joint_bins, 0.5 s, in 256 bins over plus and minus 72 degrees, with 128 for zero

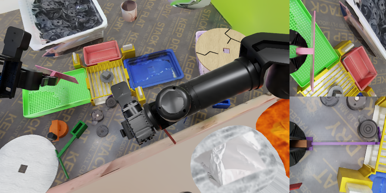R joints -89 -30 105 -118 -154 6 -74, 364 -16 37, 20 2 -98, 14 -99 1, 14. L joints -119 41 -126 -83 103 44 -8, 602 202 134, 39 -32 -87, -63 -77 1, 12. Camera 169 21 705, 41 -15 -90, -34 -94 0

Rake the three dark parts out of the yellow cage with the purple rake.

127 126 135 107 132 109 125 0 128 128 128 128 128 128 128 0
